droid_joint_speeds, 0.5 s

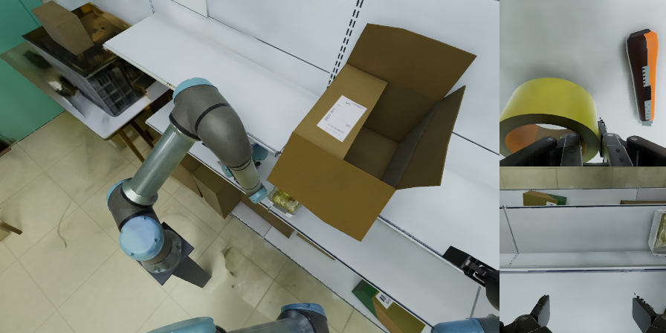R joints 45 -127 110 -96 -70 -40, 376 -366 635, 48 0 -88, 1 100 1, 87. L joints 72 -41 119 -168 -56 -90, 564 420 55, 17 54 -83, -96 29 0, 19. Camera 51 -58 1172, 39 30 -87, 61 -79 0

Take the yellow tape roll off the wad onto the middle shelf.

[0.00, 0.00, 0.00, 0.00, 0.00, 0.00, 0.00, 0.00, 0.05, -0.01, -0.03, 0.00, 0.00, 1.00]
